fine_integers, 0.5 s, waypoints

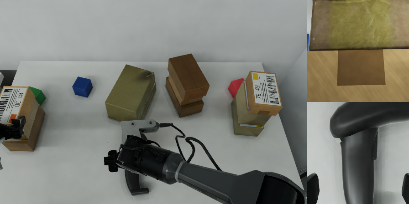R 235 30 91, 27 8 -96, 10 -99 -5, 80. L 344 388 136, 80 -3 -60, 3 100 -1, 78. Camera -19 -9 779, 55 -3 -83, -1 -100 3
23517,2960,9110,-30448,-1477,-4322,7991,34350,38761,13556,230,22189,-290,7795

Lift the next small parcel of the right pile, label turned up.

27976,-3460,13093,-31396,-2095,-5397,9358,34010,39890,12946,293,22461,308,9362
